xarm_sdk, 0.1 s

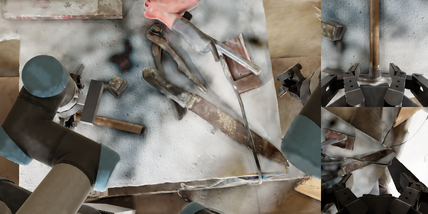R 330 -200 302, -2 2 -100, -68 -73 0, 85. L 287 267 82, 0 0 -100, -100 2 0, 55. Camera 108 22 1088, 22 4 -97, 20 -98 0
right.set_servo_cartesian([329.8, -200.5, 302.0, -179.8, 1.7, -42.8])
right.set_gripper_position(849)
left.set_servo_cartesian([287.1, 266.7, 82.0, 179.8, 0.1, -91.3])
left.set_gripper_position(552)

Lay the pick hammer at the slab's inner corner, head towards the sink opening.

right.set_servo_cartesian([329.7, -200.4, 301.8, -179.8, 1.7, -42.8])
left.set_servo_cartesian([287.2, 265.7, 47.1, 179.6, 0.1, -91.3])
